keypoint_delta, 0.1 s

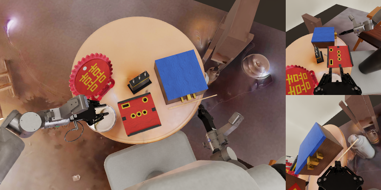R 263 1137 222, -21 41 89, 69 71 -16, 0. L -138 906 164, 78 58 24, 29 0 -96, 23. Camera 1176, 0 97 24, 100 0 0

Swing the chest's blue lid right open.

R486501495497496501501492504 L500500500501500496499500505
